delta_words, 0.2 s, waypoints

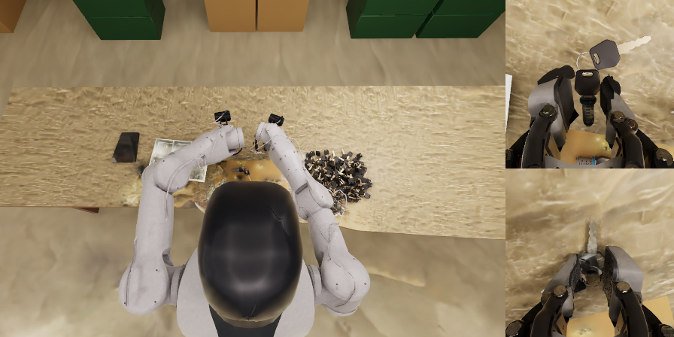R 87 1148 522, 11 96 28, 93 0 -36, 23. L -116 1097 533, -9 89 46, 98 0 20, 24. Camera 1160, -1 94 33, 100 1 0

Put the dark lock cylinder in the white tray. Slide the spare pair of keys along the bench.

R left 2 near 3 ccw 2 close 5 L left 9 up 2 near 5 cw 1 tipleft 1 close 24
